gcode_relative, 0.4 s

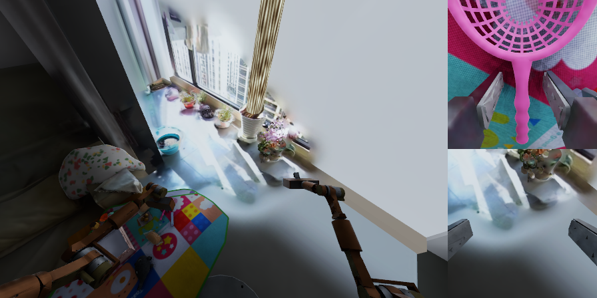R 684 -440 199, 67 -1 -74, -1 -100 1, 84. L 581 351 26, 0 0 -100, -19 -98 0, 33. Base. Camera 168 -1 995, 70 -3 -71, -2 -100 2

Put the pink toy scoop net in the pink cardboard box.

T2 G91 G1 X0.0 Y0.0 Z0.0 A0.0 B0.0 C0.0 S22.0
